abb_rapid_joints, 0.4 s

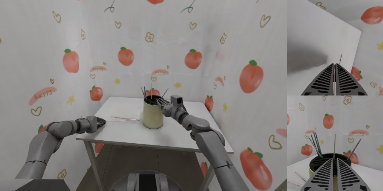R joints -86 -7 -5 -112 5 -25 17, 436 -82 208, 91 40 -10, 40 -92 0, 10. L joints 81 19 -14 -88 -125 24 46, 413 305 39, 79 -29 -54, 58 6 81, 3. Base. Camera -242 25 594, 89 -1 -46, 0 -100 0
T_ROB_R: MoveAbsJ [-85.8,-6.5,-5.2,-112.0,5.2,-25.1,16.6], vmax, fine, tool0;
T_ROB_R: g_MoveTo 9.8;
T_ROB_L: MoveAbsJ [81.1,19.4,-13.9,-88.1,-124.6,23.6,46.0], vmax, fine, tool0;
T_ROB_L: g_MoveTo 3.0;
Set_base [0.0,0.0,0.0];

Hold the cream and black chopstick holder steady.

T_ROB_R: MoveAbsJ [-85.6,-6.5,-5.2,-111.9,5.2,-25.2,16.6], vmax, fine, tool0;
T_ROB_R: g_MoveTo 9.1;
T_ROB_L: MoveAbsJ [81.7,20.7,-12.2,-86.7,-125.5,23.1,43.6], vmax, fine, tool0;
T_ROB_L: g_MoveTo 0.0;
Set_base [-0.1,0.0,0.0];
